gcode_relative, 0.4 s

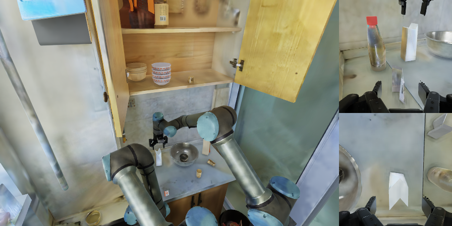R 693 170 191, 12 0 -99, 4 100 0, 78. L 491 332 83, 83 -40 -38, -43 -90 -2, 65. Camera -269 436 1055, 82 -31 -49, -35 -94 0

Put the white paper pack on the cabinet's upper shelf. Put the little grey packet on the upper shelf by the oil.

T1 G91 G1 X0.5 Y0.6 Z-3.9 A-0.3 B0.7 C0.0 S77.7
T2 G91 G1 X1.3 Y0.2 Z-4.5 A-0.6 B-0.5 C-0.5 S63.8
